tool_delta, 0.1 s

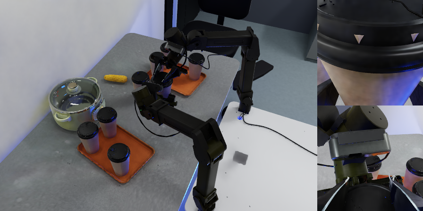R 3 771 898, -53 33 -78, -83 -1 56, 45. L 14 868 913, 29 36 89, 95 -2 -31, 71. Camera 1111, 0 72 70, 100 0 0

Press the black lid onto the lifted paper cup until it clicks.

R486499504500496503499 L503502499499501501459
